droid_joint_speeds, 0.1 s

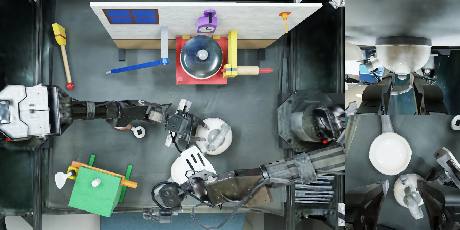R joints 19 9 6 -2 71 -7, -130 -87 151, 2 6 -100, 88 47 5, 46. L joints 5 36 20 -147 47 160, -40 -120 73, -34 -92 -21, 94 -34 -1, 28. Camera 1 2 868, 2 -2 -100, 1 -100 2

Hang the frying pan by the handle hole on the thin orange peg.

[0.08, 0.46, -0.48, -0.01, 0.21, -0.01, 0.28, 0.03, -0.04, 0.07, 0.02, 0.05, 0.03, 0.57]
